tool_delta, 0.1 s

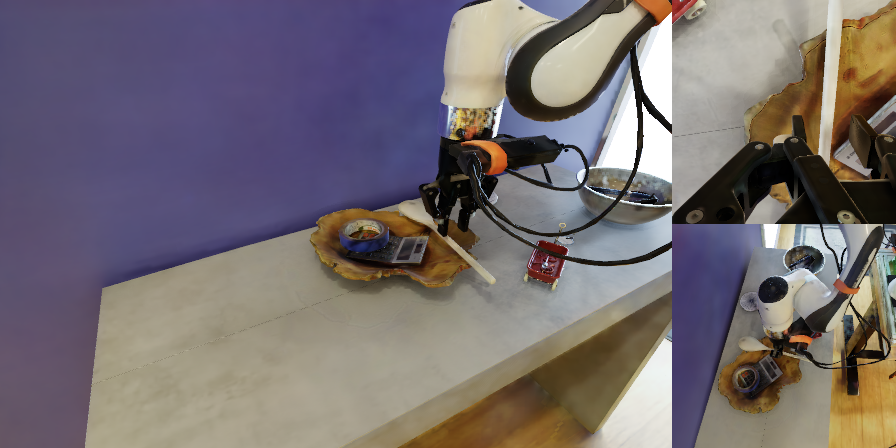R 201 349 534, 2 100 -1, -96 2 -29, 37. Camera 436, -1 54 84, 100 2 0

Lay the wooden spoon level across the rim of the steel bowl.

R497505514498498501499
